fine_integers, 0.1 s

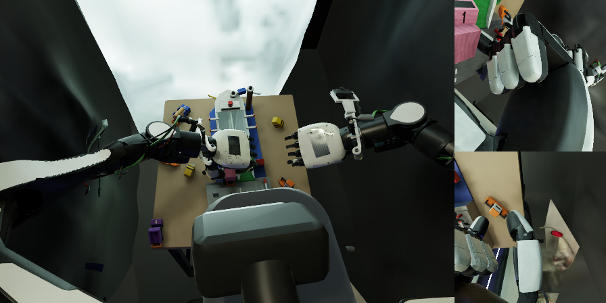R 367 -182 125, -25 0 -97, 5 -100 -1, 27, tips 43 100 66, 46 47 72, 22 75 5, 35 74 -9, 46 75 -28. L 364 15 69, -49 -12 -86, 13 -99 7, 26, tips 39 -99 72, 39 -47 74, 22 -73 14, 35 -74 -2, 50 -73 -16. Camera 22 43 765, 51 -3 -86, -4 -100 1
36666,-18249,12524,-31128,-750,3968,2685,4337,9955,6568,4563,4691,7154,2173,7455,510,3493,7438,-887,4623,7465,-2811,36362,1478,6930,29369,1592,-7772,2554,3929,-9911,7176,3905,-4741,7360,2190,-7317,1374,3549,-7393,-186,5046,-7316,-1605

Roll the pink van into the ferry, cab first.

36667,-18247,12512,-31127,-747,3965,3142,4344,9869,6550,4562,4700,7151,2175,7455,512,3494,7438,-887,4623,7465,-2811,37901,1492,6930,29365,1595,-7749,0,3929,-9909,7175,3905,-4740,7360,2192,-7317,1376,3549,-7393,-186,5047,-7316,-1604
